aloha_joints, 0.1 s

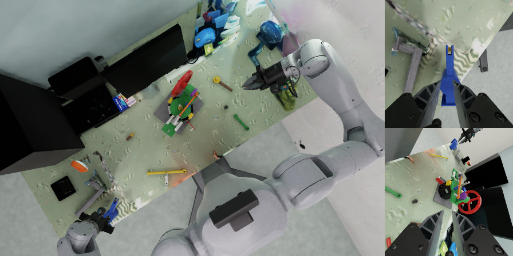R joints 58 20 -64 -102 19 -53 67, 315 -270 248, 17 81 -57, 59 38 71, 14. L joints 7 29 23 -112 -8 24 -58, 143 492 108, 2 -2 -100, -82 -57 0, 21. Camera 247 5 1154, 4 -2 -100, -50 -87 0
[0.120, 0.500, 0.408, -1.949, -0.147, 0.418, -1.004, 0.25, 1.012, 0.344, -1.111, -1.779, 0.332, -0.919, 1.172, 0.16]

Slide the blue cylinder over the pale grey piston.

[0.136, 0.540, 0.399, -1.956, -0.122, 0.415, -1.012, 0.26, 1.012, 0.344, -1.111, -1.779, 0.332, -0.919, 1.172, 0.15]
